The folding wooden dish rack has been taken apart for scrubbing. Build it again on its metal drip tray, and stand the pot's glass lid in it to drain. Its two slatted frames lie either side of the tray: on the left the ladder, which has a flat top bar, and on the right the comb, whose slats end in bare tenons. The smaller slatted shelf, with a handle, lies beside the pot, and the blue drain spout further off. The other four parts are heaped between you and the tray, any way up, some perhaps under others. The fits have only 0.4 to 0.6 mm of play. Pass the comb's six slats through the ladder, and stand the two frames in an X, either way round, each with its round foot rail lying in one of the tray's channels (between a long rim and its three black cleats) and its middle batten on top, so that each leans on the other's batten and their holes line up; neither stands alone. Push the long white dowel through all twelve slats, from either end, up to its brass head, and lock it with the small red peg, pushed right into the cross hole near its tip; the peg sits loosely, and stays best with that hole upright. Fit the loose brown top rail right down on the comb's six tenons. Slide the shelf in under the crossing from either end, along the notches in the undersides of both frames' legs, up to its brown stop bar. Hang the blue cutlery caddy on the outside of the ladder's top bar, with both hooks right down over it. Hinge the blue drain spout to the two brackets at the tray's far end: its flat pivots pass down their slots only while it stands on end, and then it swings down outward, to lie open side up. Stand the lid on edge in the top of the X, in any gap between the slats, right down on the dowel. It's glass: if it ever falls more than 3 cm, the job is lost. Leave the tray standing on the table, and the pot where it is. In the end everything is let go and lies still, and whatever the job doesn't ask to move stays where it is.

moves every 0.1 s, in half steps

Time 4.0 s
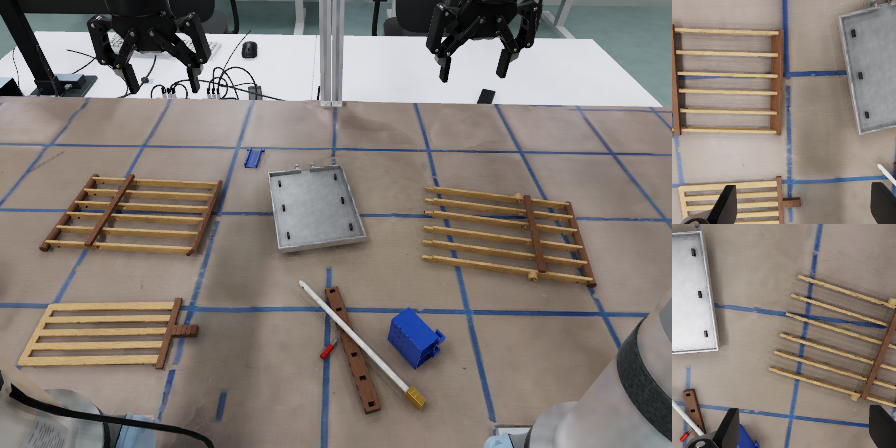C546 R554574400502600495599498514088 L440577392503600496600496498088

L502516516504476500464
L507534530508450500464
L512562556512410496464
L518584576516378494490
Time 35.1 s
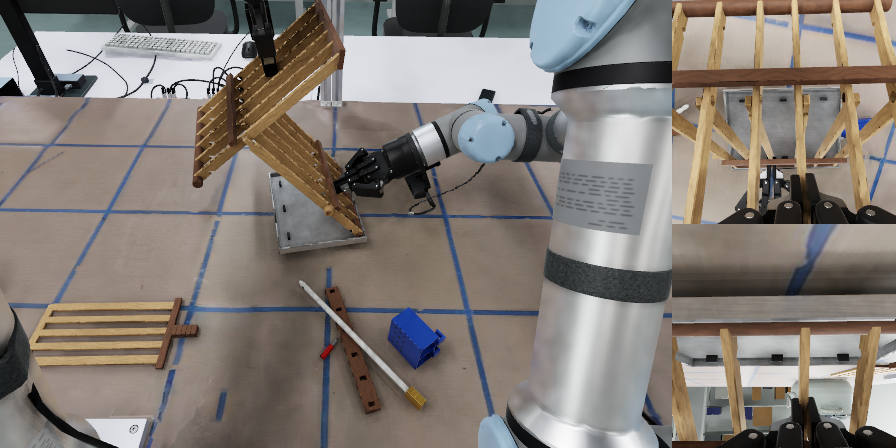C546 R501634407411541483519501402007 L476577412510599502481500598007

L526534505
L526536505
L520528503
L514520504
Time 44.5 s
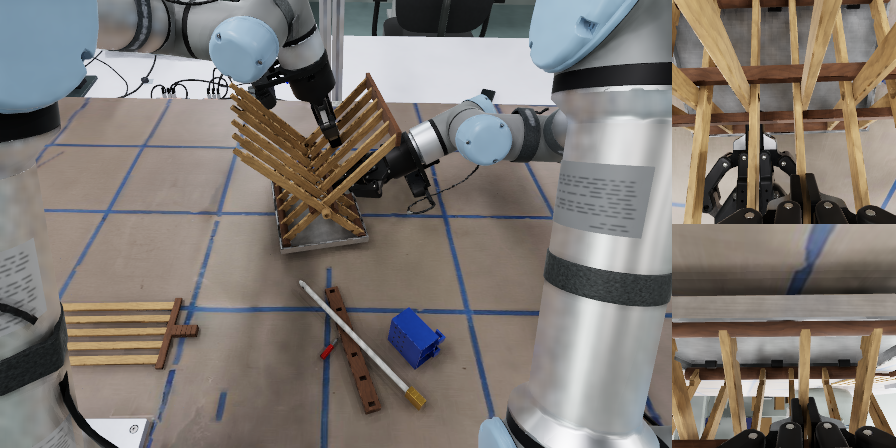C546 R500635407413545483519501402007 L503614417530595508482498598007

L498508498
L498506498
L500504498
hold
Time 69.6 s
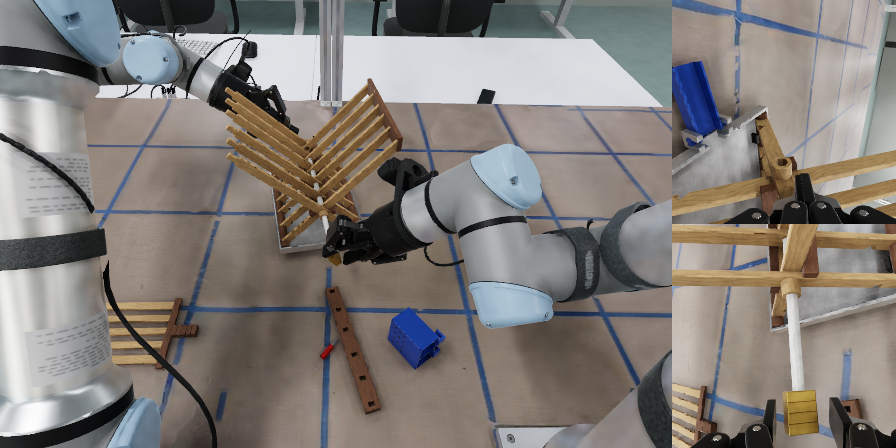C546 R502629361437573527577563512040 L483622439587548486549413509000

R502492498505500546500
R502494498503500530500
R502498498500500516500
R500500498500500508500
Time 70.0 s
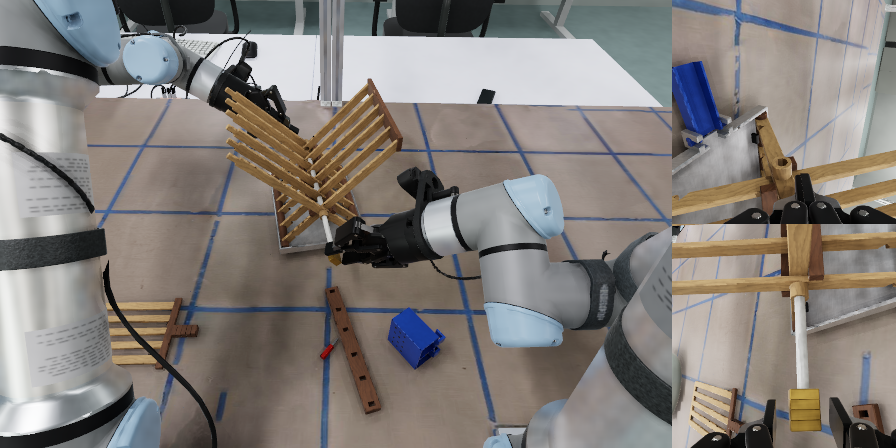C546 R502628360426561528566574513040 L483622439587548486549413509000

R500502500500500504460
R500502500500502502460
R500502500500502500460
hold
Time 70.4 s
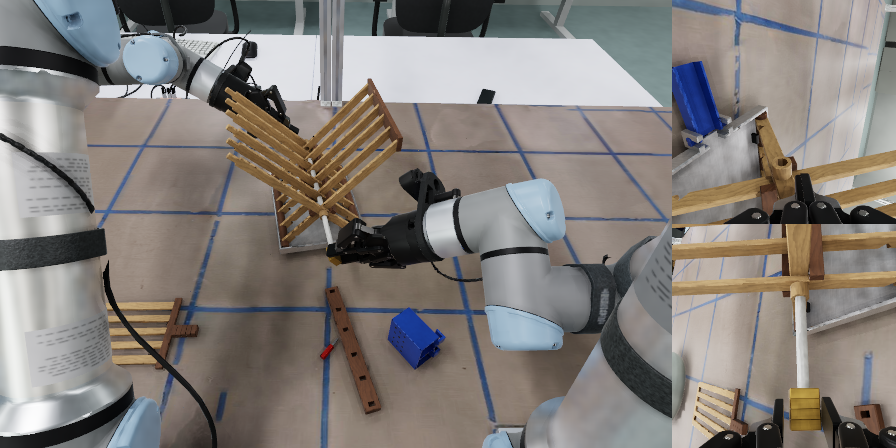C546 R502628360426560529565574513030 L483622439587548486549413509000

R500502500498500498471
R500502500498500498479
R500502500498500500479
R500500500500500500479
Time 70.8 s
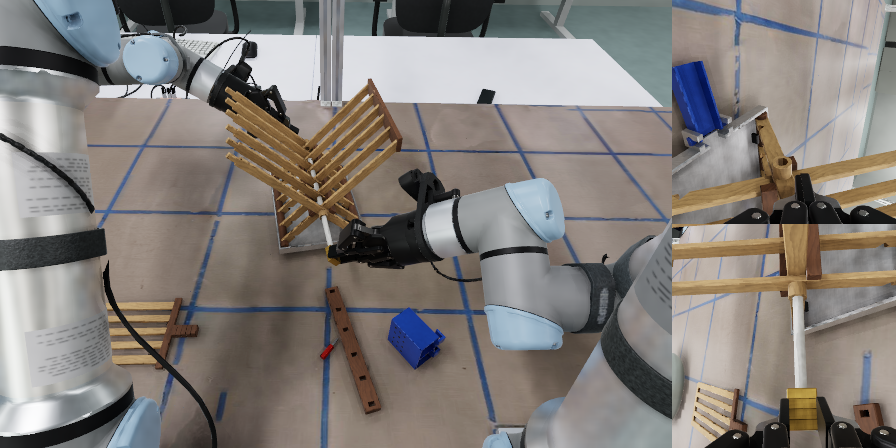C546 R502629360426561529566574513022 L483622439587548486549413509000

hold
hold
hold
hold
hold
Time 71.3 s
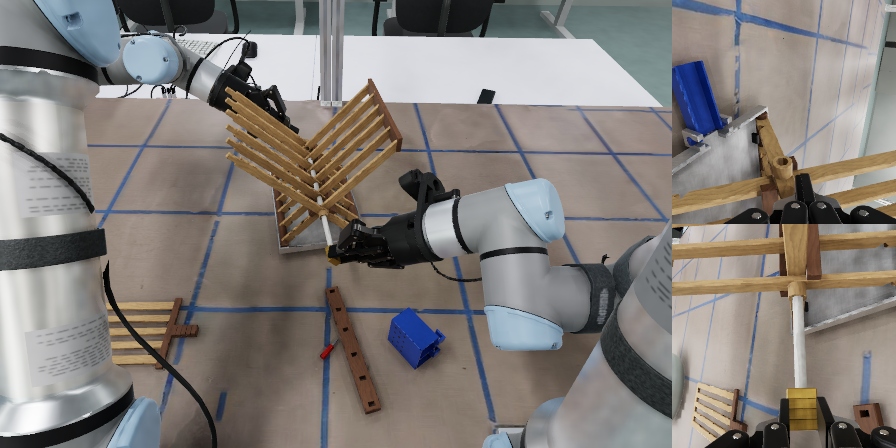C546 R502629360426561529566574513022 L483622439587548486549413509000

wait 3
R500500500502500494490
R500498500502500486490
R500498500503500478490
R500498500505500472490
R500498500505500466490
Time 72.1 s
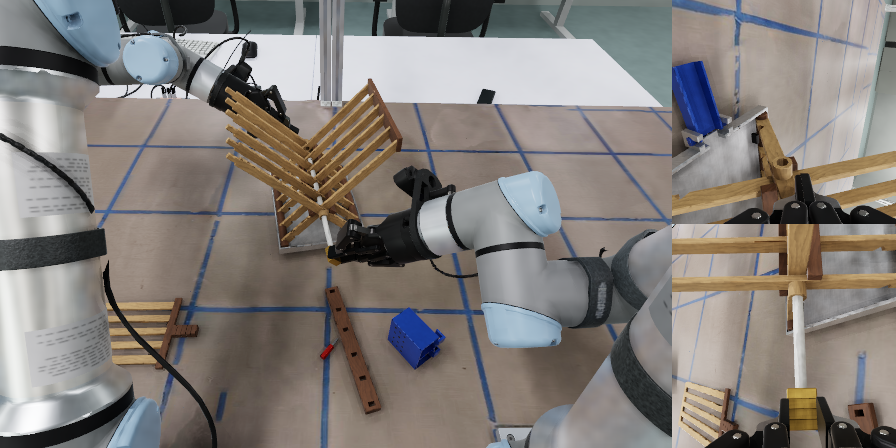C546 R502629360431566530571569514022 L483622439587548486549413509000

R500496500507500462490
R500496500507502458490
R500496500509502456490
R500496500509502454490
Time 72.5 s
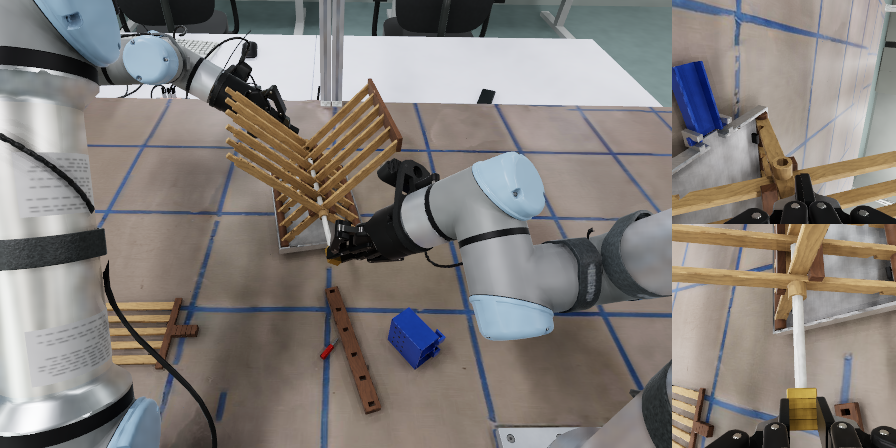C546 R502628360443575532582556515022 L483622439587548486549413509000

R500496502509500454490
R500496502509500454490
R500496500509500454490
R500496500509500454490
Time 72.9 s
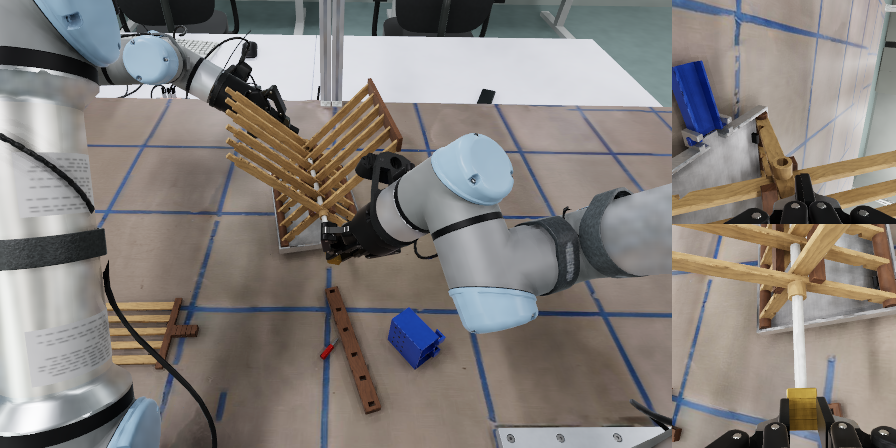C546 R502628360456583534590541517022 L483622439587548486549413509000

R498496500509500454490
R498496500509500454490
R498496500509500454490
R498496500509500458490
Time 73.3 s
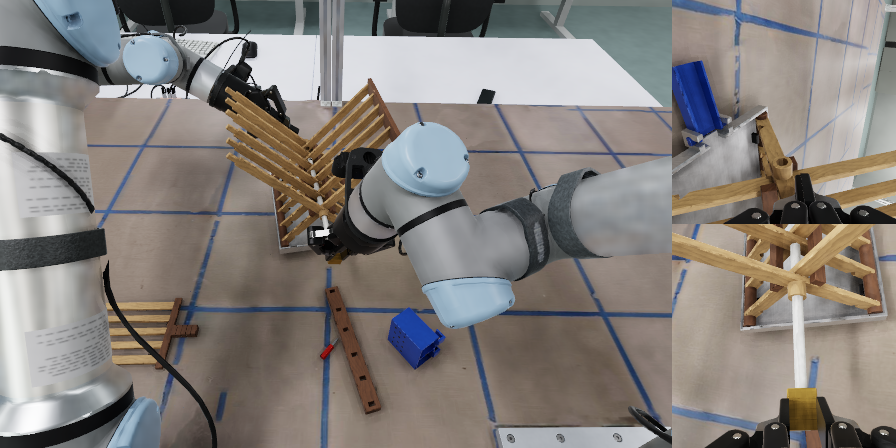C546 R502628360473589537596522518022 L483622439587548486549413509000

R498496500509500462490
R498498500507500466490
R498498500507500470490
R498498500505500478490
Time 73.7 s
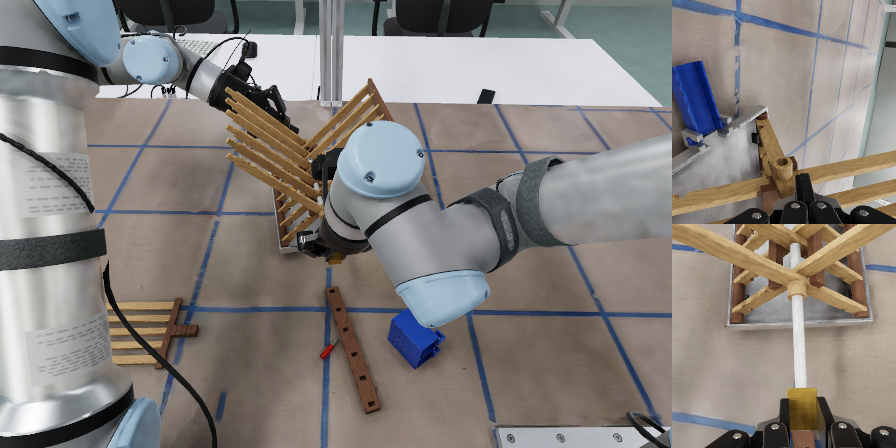C546 R502628360488591540598505519022 L483622439587548486549413509000

R498498500504500486490
R498498500502500492490
hold
hold
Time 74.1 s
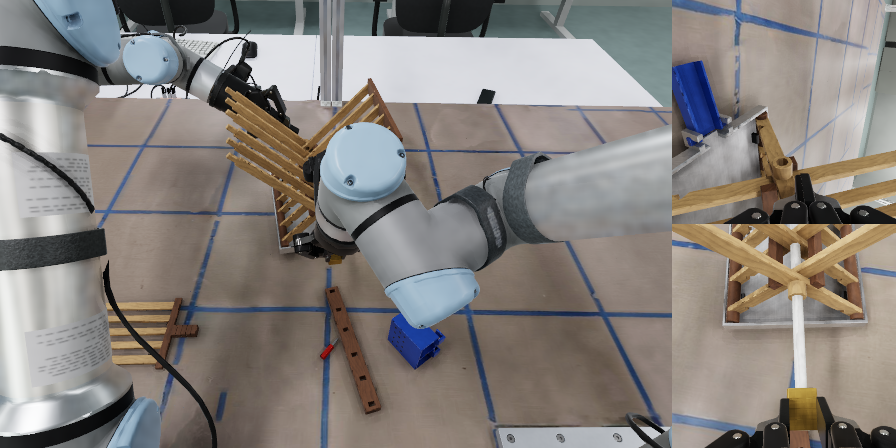C546 R502628360492591541598500519022 L483622439587548486549413509000

hold
hold
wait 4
R498500512
R497500524
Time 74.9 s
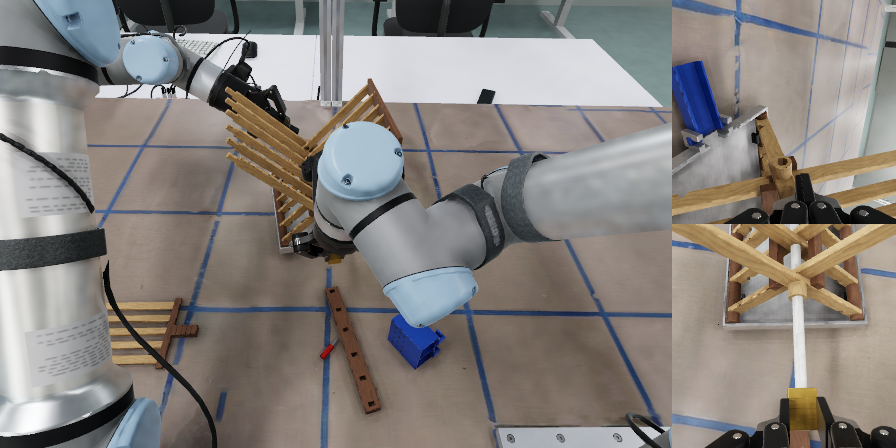C546 R502628360493591541598500519022 L483622439587548486549413509000

R493500538
R491500548
R490500560
R488500568
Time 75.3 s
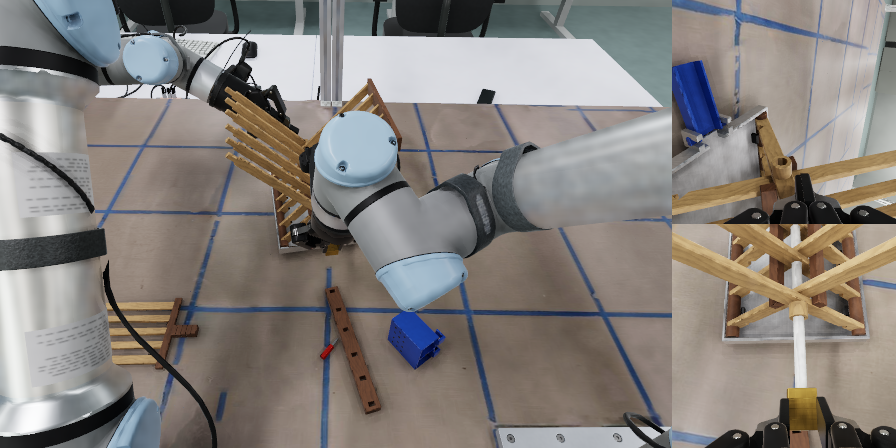C546 R501628365492591541598500519022 L483622439587548486549413509000

R488500572
R488500574
R490500564
R493500552
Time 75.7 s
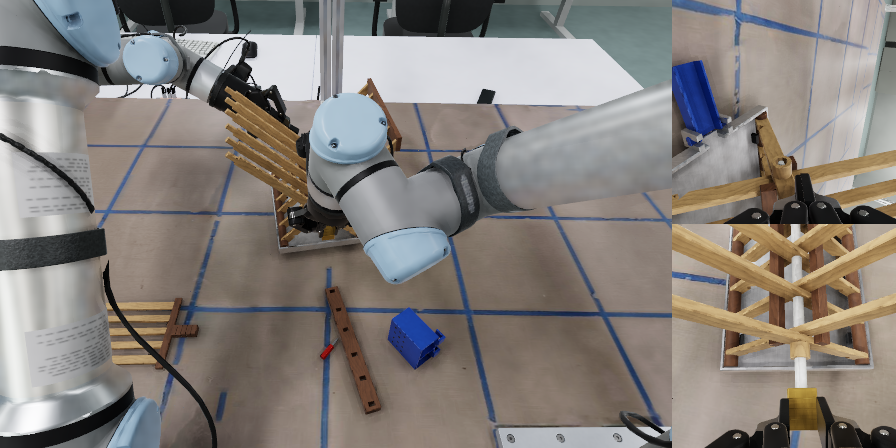C546 R499628374492591541598500519022 L483622439587548486549413509000

R495502542
R497502534
R499502524
R498500516
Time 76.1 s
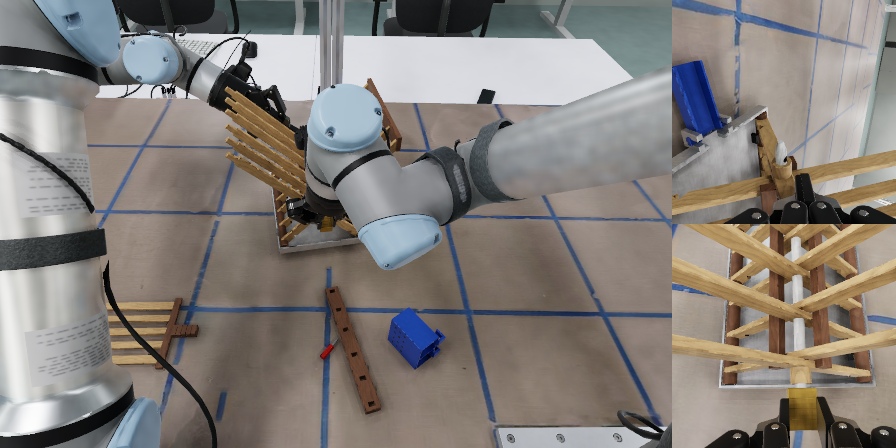C546 R498628378492591541598500519022 L483622439587548486549413509000

R500500508
R500500504
hold
hold
hold
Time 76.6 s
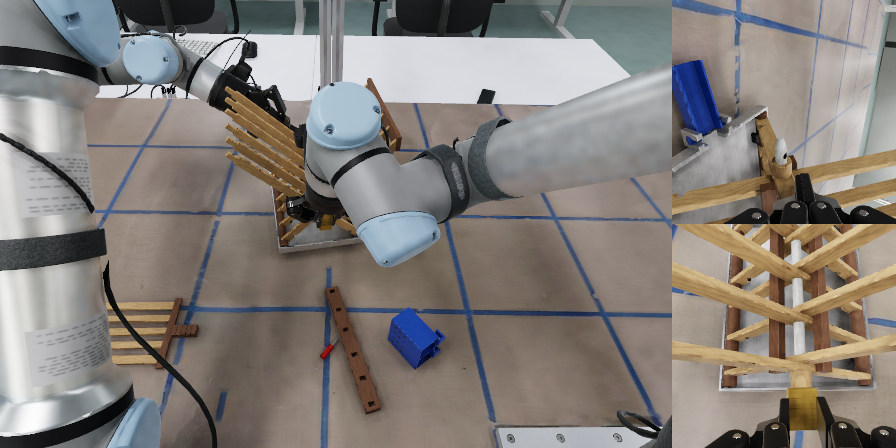C546 R498628379492591541598500519022 L483622439587548486549413509000

R502500502500500500519 L483486523
R502500500500500500519 L463472547
R502500500500500500519 L450450561500500500540
R502498500500500500519 L440436570498500502540
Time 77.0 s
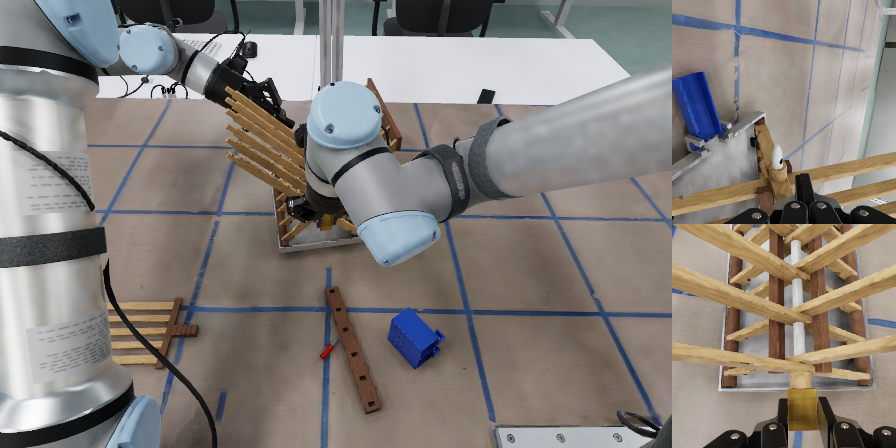C546 R498628379492591541598500519032 L480619443587548486549413509000

R500498498500500500516 L451404547498500504540
L467376521498500508540
R500472486 L486344488498498512531
R499446476 L501318462500498514517
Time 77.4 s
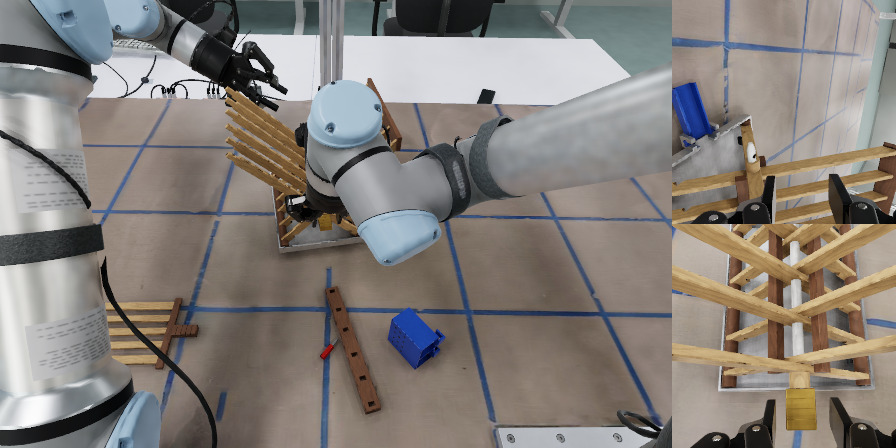C546 R498627379492591541598500519041 L475606447585550486551415510040

R507418468 L510302444500498516500
R513398462498500500500 L518294433500498516500
R545396469494498502500 L524298421501498520500
R575400476490496504500 L527304411501496520500
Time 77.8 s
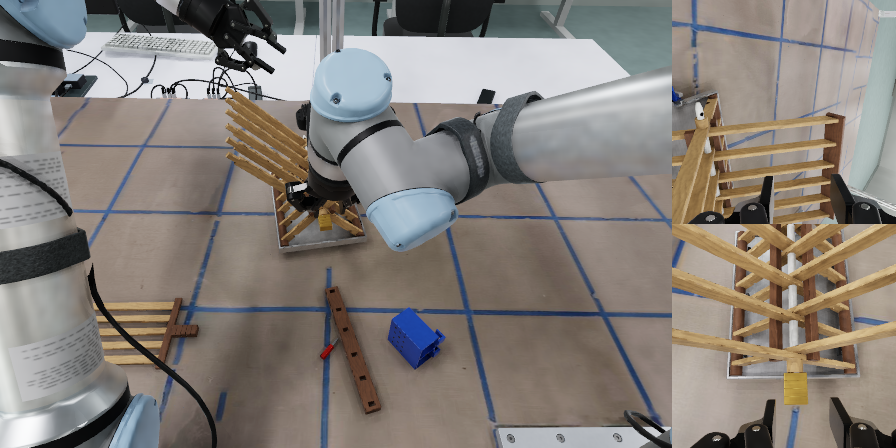C546 R500618375492591541598500519041 L476585441583555487556418510042

R616412487484492506500 L533326393499496526500
R648422496478492509500 L539344377499494528500
R670432501476490509500 L544374353499494534500
R684436507474490511500 L549398333499492540500
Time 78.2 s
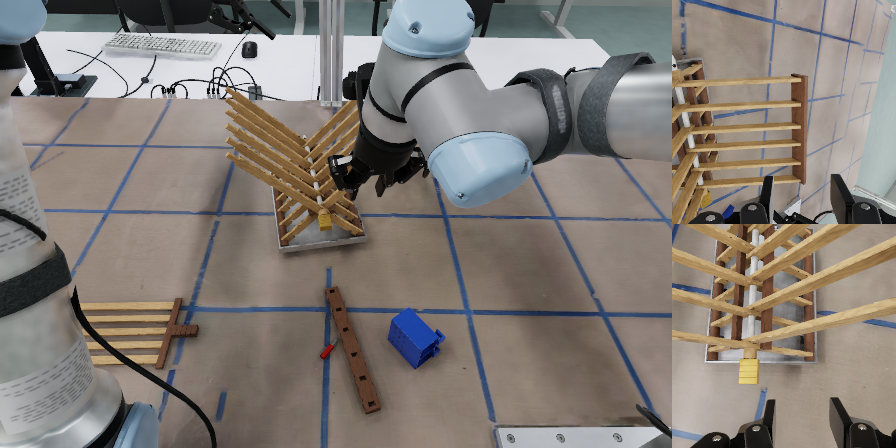C546 R517606374489594533597504522041 L481562426575565488566426512042

R690438509474490511500 L555424316499492544500
R692438509472488511500 L558440304501490548500
R694436511472488513500 L560460296501490550500
R694436511472488513500 L560472292501488550500
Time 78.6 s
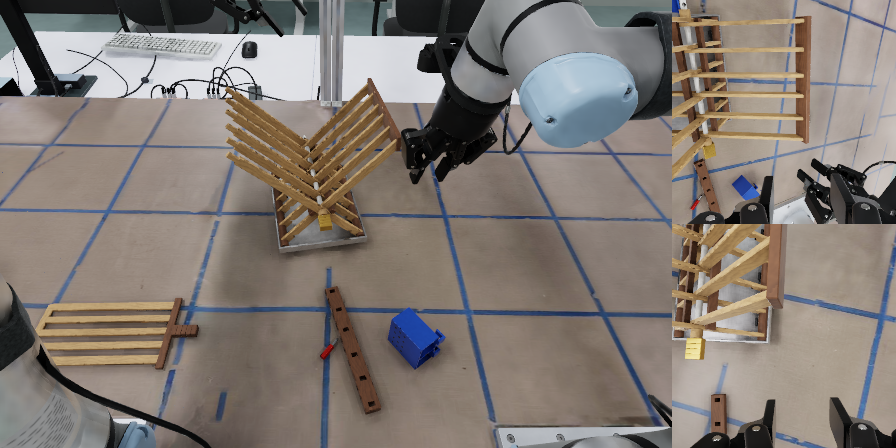C546 R540599375483596521596511526041 L488554403561578490579440514042

R694436511472490513500 L560490290501488552500
R694434511474490513500 L558502290504488554500
R684438509474490511500 L558518290504486554500
R676440509476490511500 L558530290506486556500
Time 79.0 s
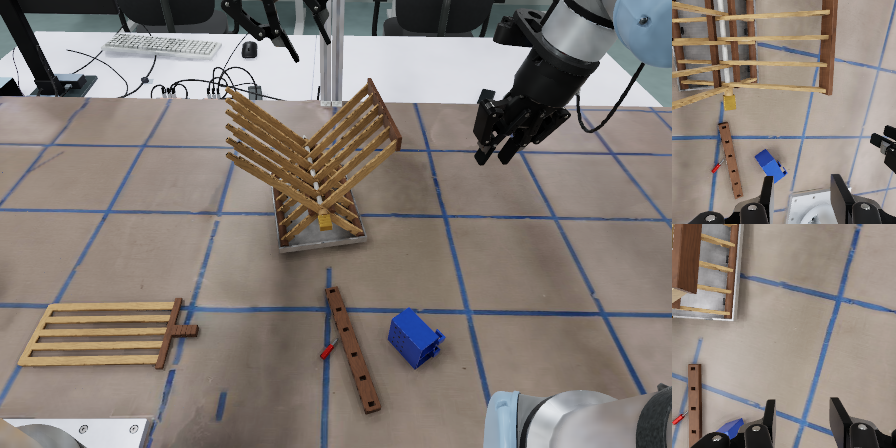C546 R563592377478597509594518528041 L496554378543590493589459518042

R644452506480492509500 L554548298505486552500
R616462505484494508500 L553562306505486550500
R578474504490496506500 L545588329505488544500
R548484503494498504500 L542608347505490540500
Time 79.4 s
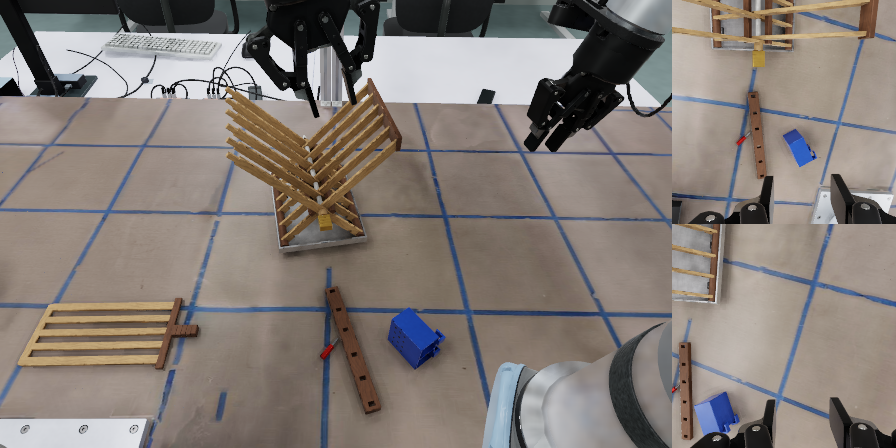C546 R577587377475597502593523529041 L501560357525597497595476522042

R526492503 L534638373503492532500
R512496502 L529662395503494524500
R506498502 L524684415503496518500
L520700427502496514500
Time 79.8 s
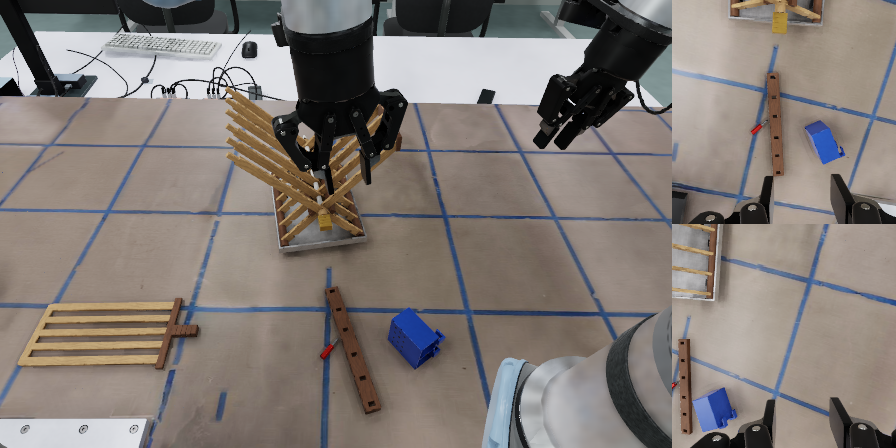C546 R580586378474597500592525529041 L506579342512599499596489525042

L518710435502498512500
L516716440500498510500
L514718442500498510500
L514720444500498508500
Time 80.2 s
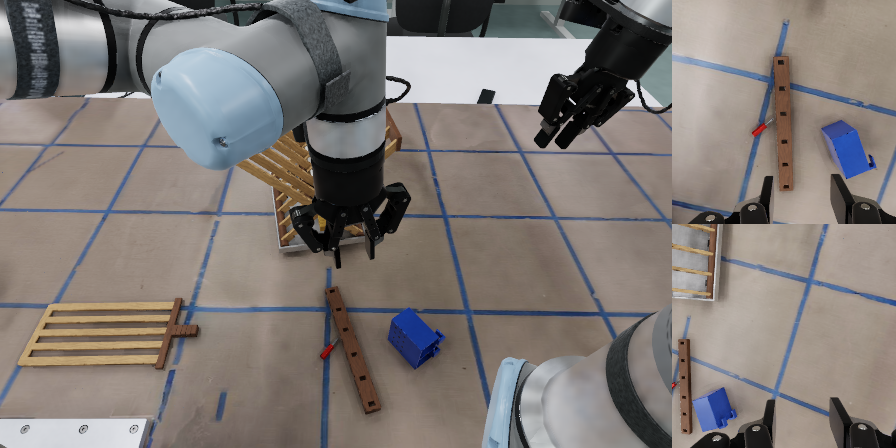C546 R581586378474597500592525529041 L508605335508600500596493526042

L512712446500498508500
L513704448500498508500
L509670456500498506500
L507638462
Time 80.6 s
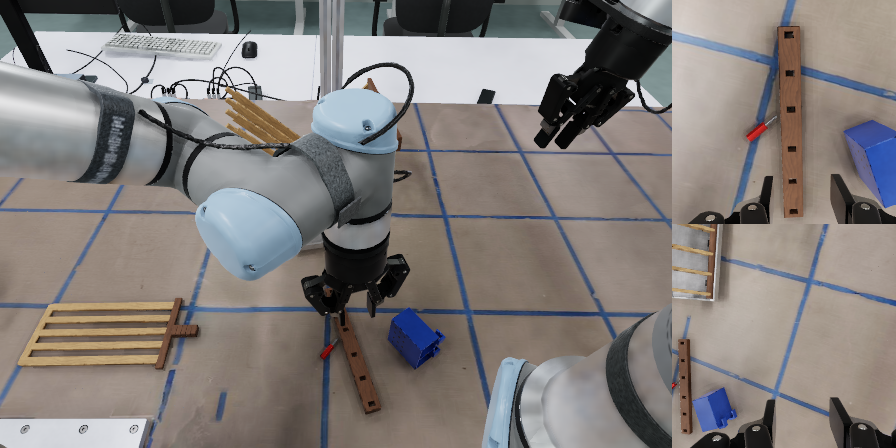C546 R581586378474597500592525529041 L510629329505600500596495527042

L503592474
L501556482
L502532490
L500516494
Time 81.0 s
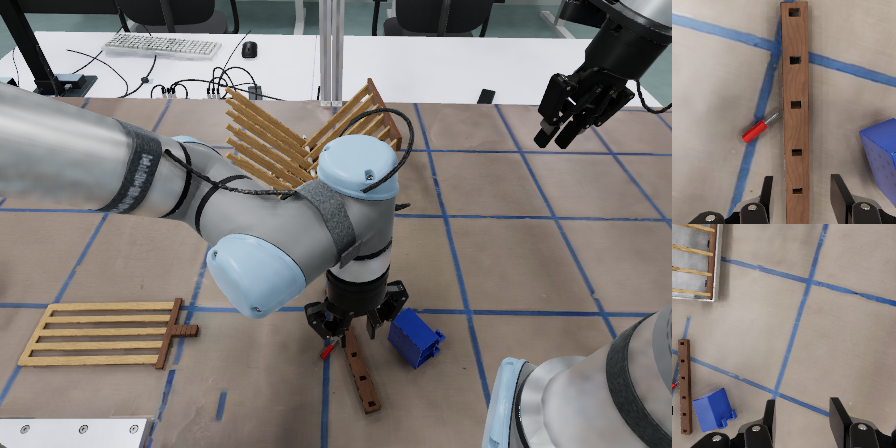C546 R581586378474597500592525529041 L510637327504600500596496527042

L500508496
L500504498
hold
hold
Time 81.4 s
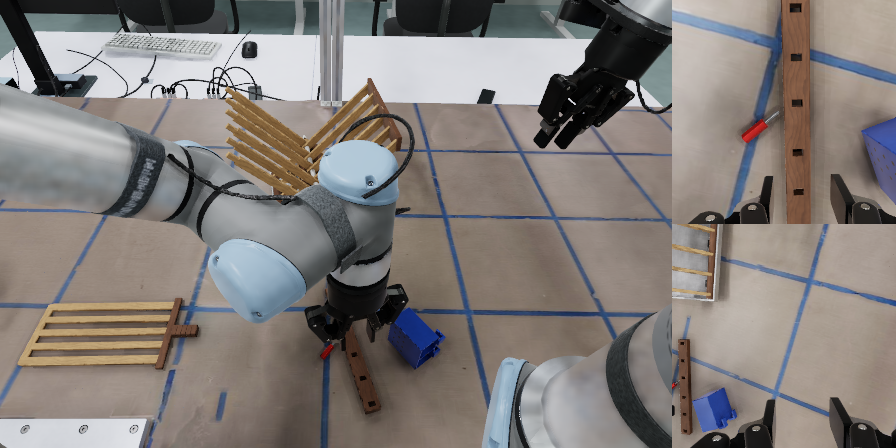C546 R580586378474597500592525529041 L510638326504600500596496527042

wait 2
L500522500500500502500
L502546502502500504500
L502562502
L502572502
L502566502
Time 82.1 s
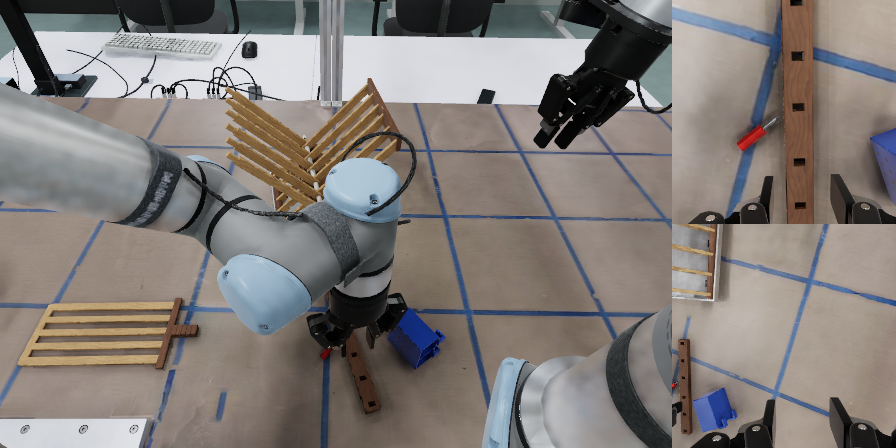C546 R580586378474597500592525529041 L511644326502600500596498527042

L502558500
L500550500
L500546500
L500534500
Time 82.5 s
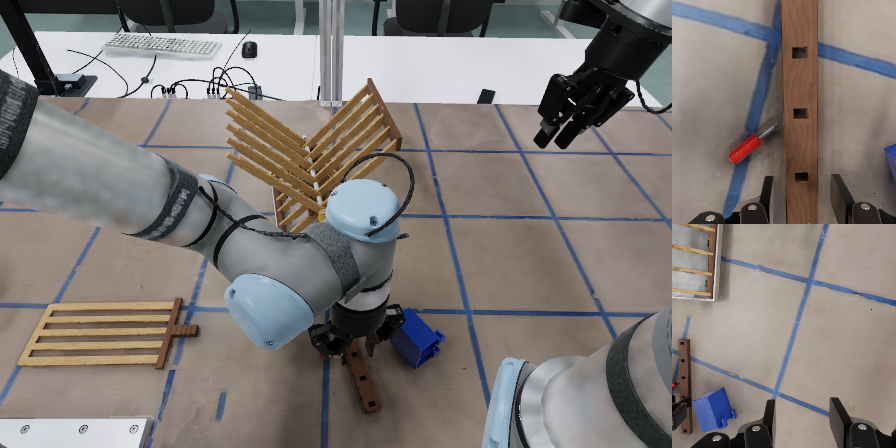C546 R580586378474597500592525529041 L511650326502600501596498527042

L500522500
L500514500
L500506500
L500504500500500502460
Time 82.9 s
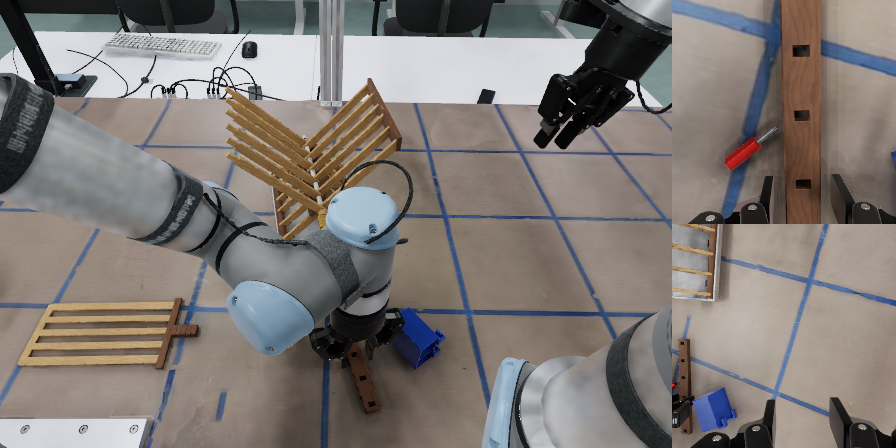C546 R580586378474597500592525529041 L511653326502600501596498527042

L500502500500500500460
L500502500500500500460
hold
L502500500500500500469
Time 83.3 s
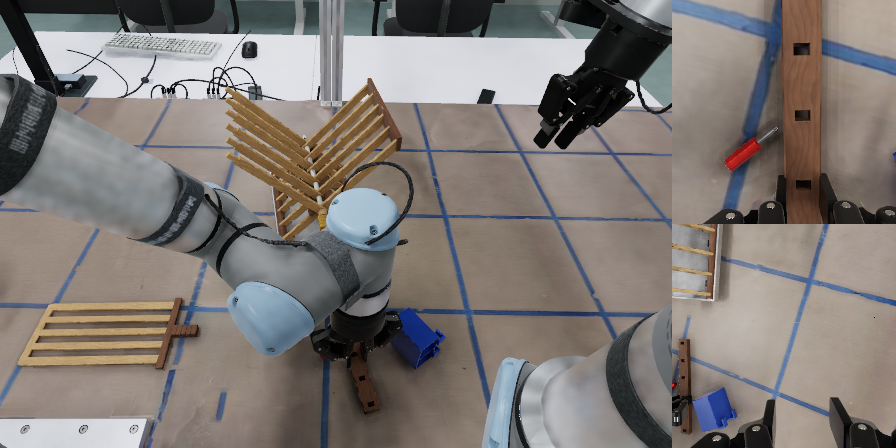C546 R580586378474597500592525529041 L511653326502600501596498527024

L500498500500500500476
L500498500500500500476
L500498500500500500476
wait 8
L500474500
L500448500
L498420502
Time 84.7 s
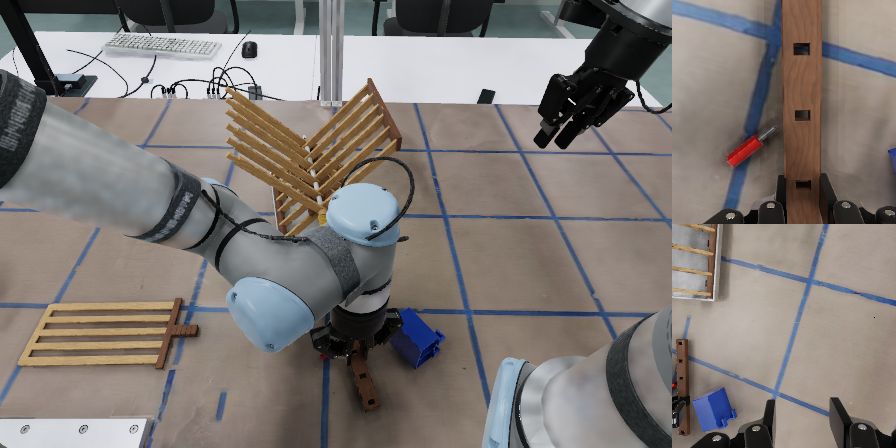C546 R580586378474597500592525529041 L511651326502600501596498527024

L498400502
L490370508500500498490
L484344516500500496490
L479322523502500492490
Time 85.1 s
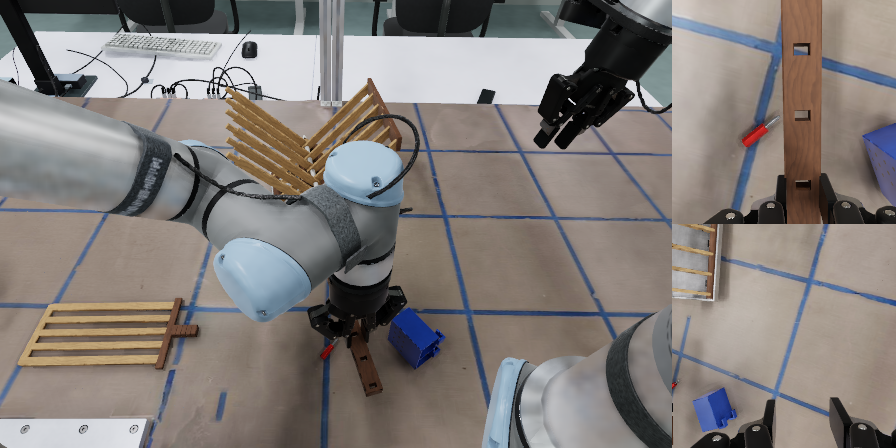C546 R580586378474597500592525529041 L510636327502600501596497527024

L475306527502500492490
L471296529502500490490
L469290529502502490490
L467288531502502490490
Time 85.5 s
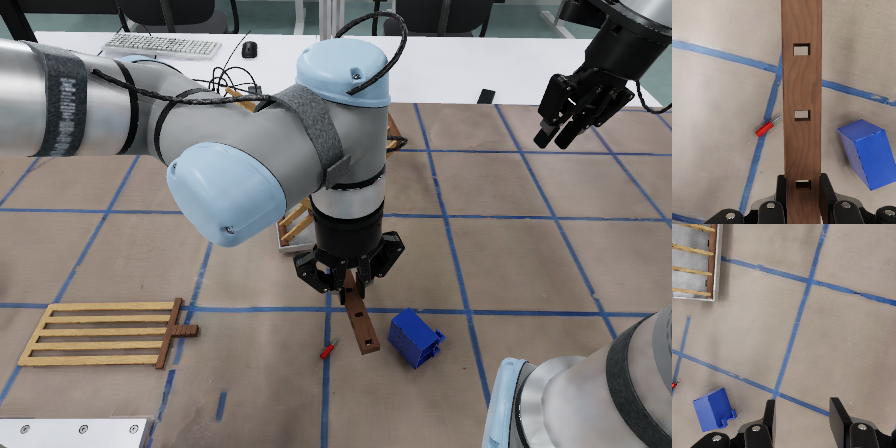C546 R580586378474597500592525529041 L507612331506600502596493527024

L467288531502502490490
L461300537502502488490
L455310545504502484490
L438340564503502478490
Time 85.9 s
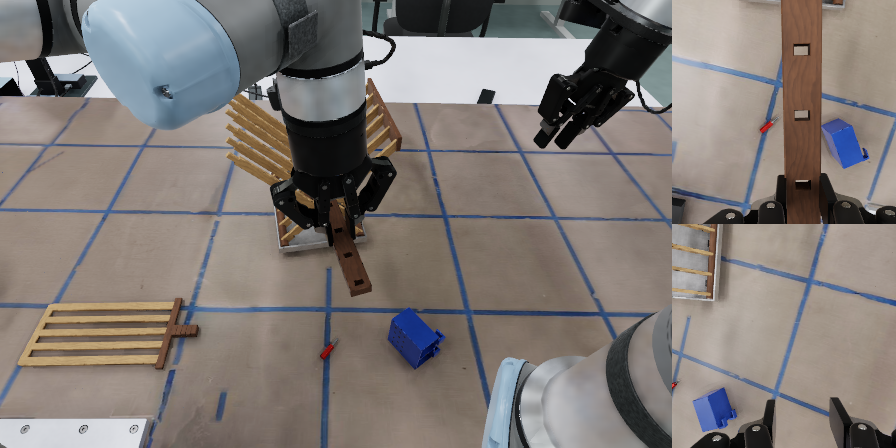C546 R580586378474597500592525529041 L503588336512599502596488526024

L424366582505504474490
L403404607507504466490
L387434625509506462490
L374460642511506456490
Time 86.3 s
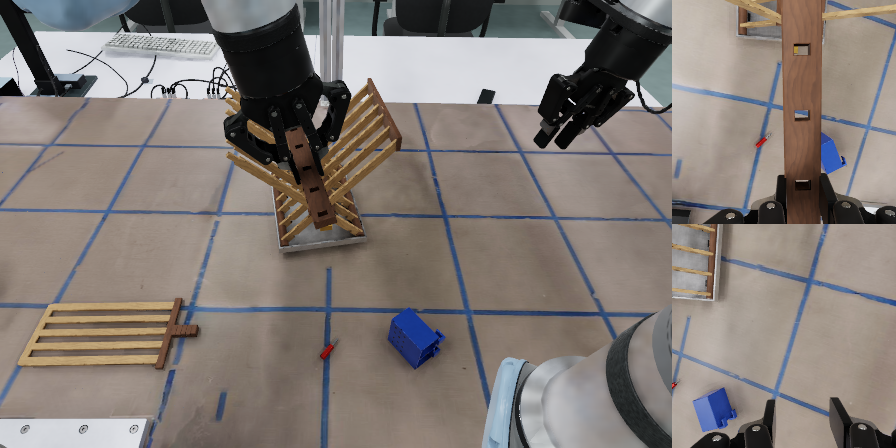C546 R580586378474597500592525529041 L492574347524597504594475524024

L366478650513506452490
L360490656515506450490
L358496658515506448490
L356504660516506446490
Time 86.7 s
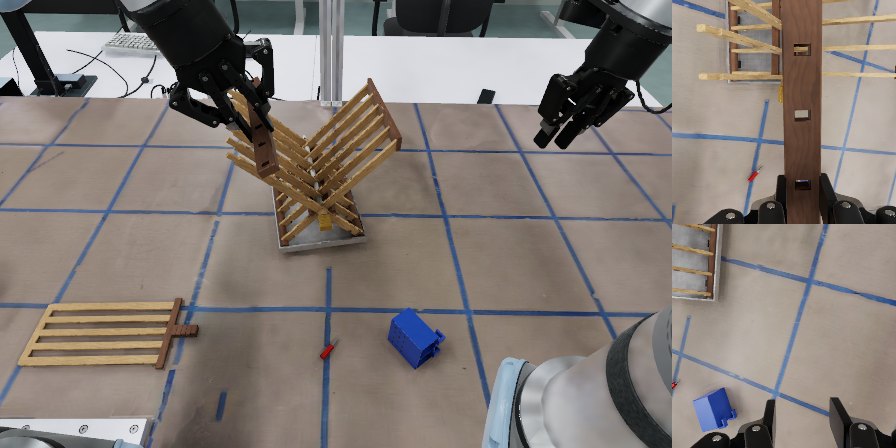C546 R580586378474597500592525529041 L476573366544590508587455520024

L356510658516504446490
L360534654515504450490
L364554648513504456490
L389568625511502466490
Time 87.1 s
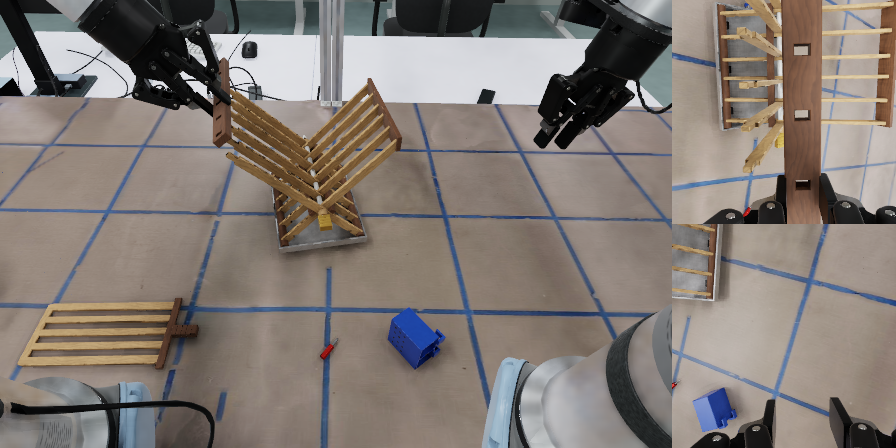C546 R580586378474597500592525529041 L460576384562578511576437515024

L415578604507502474490
L452574577505500482490
L480570555504500488490
L505562536502500492490
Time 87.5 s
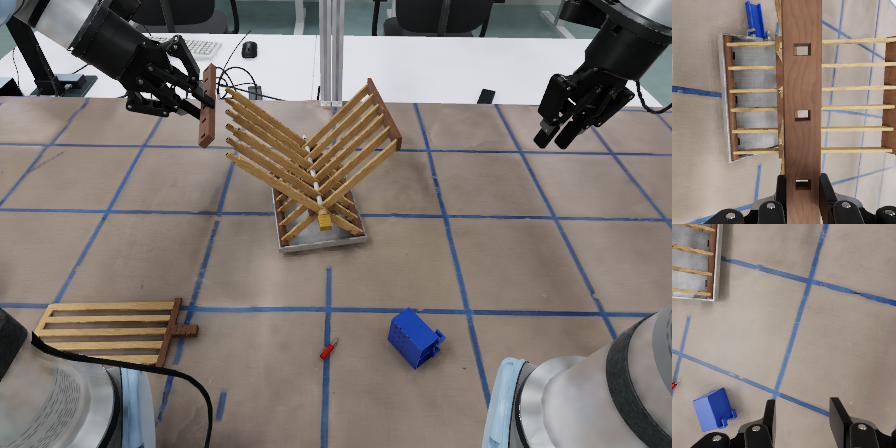C546 R580586378474597500592525529041 L453584395568572513571430512024

L519556523
L520542515
L516528508
L510518504
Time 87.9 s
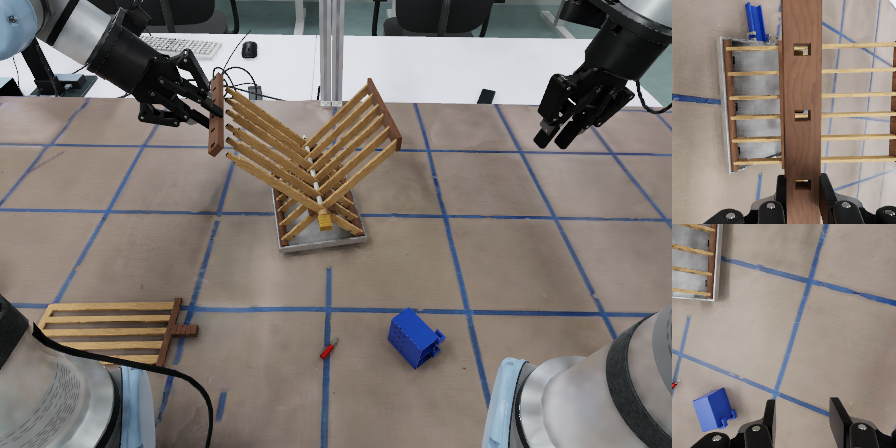C546 R580586378474597500592525529041 L455589397569571514570429512024

L506510502
L502506502
L502504500
hold
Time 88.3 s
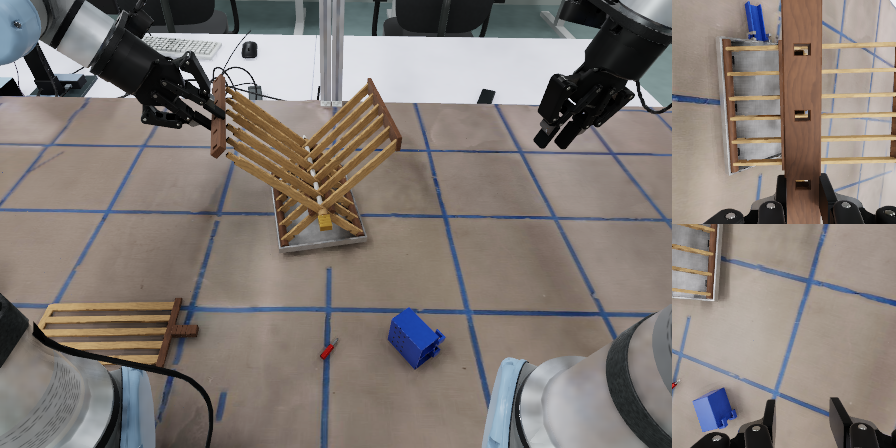C546 R580586378474597500592525529041 L455590397569571514570429512024

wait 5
L502502500
L506506500498500498490
L506506500
L504504502
L506506502
